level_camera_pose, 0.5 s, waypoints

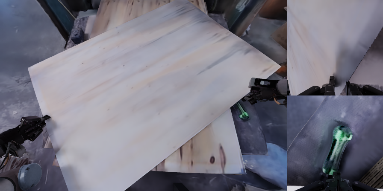R 524 574 222, -10 99 14, -82 0 -57, 0. L -485 565 113, 31 64 70, -26 77 -59, 21. Camera 665, -1 92 39, 100 1 0
R631644306490599514418500443000 L379641278531564570474577441021

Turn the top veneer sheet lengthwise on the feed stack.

R631644312489598514422500437000 L385641269526564572478576440000
